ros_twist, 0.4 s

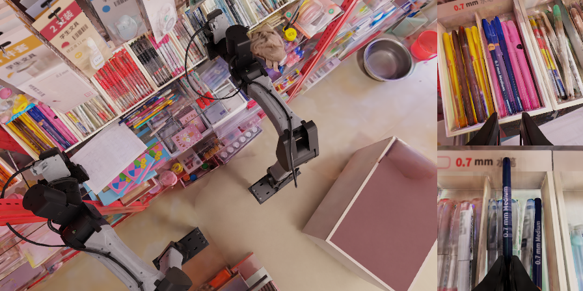R 527 -282 75, 97 2 -24, 3 -100 0, 7. L 424 287 96, 93 -10 -37, -17 -97 -17, 18. Camera 62 7 802, 18 -13 -98, -59 -81 0

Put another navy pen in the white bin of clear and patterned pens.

right_twist: {linear: {x: 0.000, y: 0.003, z: -0.001}, angular: {x: 0.01, y: -0.01, z: -0.01}}
right_gripper: {position: 0.000}
left_twist: {linear: {x: 0.000, y: 0.000, z: 0.000}, angular: {x: 0.00, y: 0.00, z: 0.00}}
left_gripper: {position: 0.017}
